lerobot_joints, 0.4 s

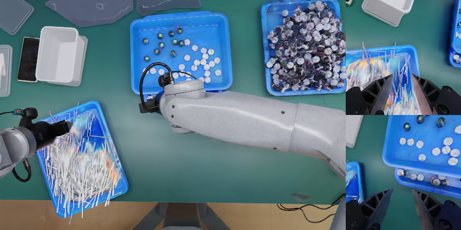R joints 1 -69 -23 -96 157 17 -46, 402 66 128, 16 29 -94, 22 -94 -25, 33. L joints -1 6 24 -115 -132 41 33, 328 340 129, 27 -20 -94, 23 -94 26, 33. Camera 301 0 851, 9 4 -100, 0 -100 -4
{"right_j1.pos": 0.8, "right_j2.pos": -69.1, "right_j3.pos": -23.2, "right_j4.pos": -96.1, "right_j5.pos": 156.7, "right_j6.pos": 17.3, "right_j7.pos": -46.2, "right_grip.pos": 40, "left_j1.pos": -0.8, "left_j2.pos": 6.1, "left_j3.pos": 23.7, "left_j4.pos": -114.9, "left_j5.pos": -131.6, "left_j6.pos": 40.6, "left_j7.pos": 33.0, "left_grip.pos": 40}

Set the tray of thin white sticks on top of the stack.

{"right_j1.pos": -0.7, "right_j2.pos": -71.2, "right_j3.pos": -21.7, "right_j4.pos": -97.4, "right_j5.pos": 156.5, "right_j6.pos": 15.0, "right_j7.pos": -47.7, "right_grip.pos": 41, "left_j1.pos": -0.4, "left_j2.pos": 10.7, "left_j3.pos": 23.8, "left_j4.pos": -116.2, "left_j5.pos": -129.2, "left_j6.pos": 42.3, "left_j7.pos": 31.4, "left_grip.pos": 41}
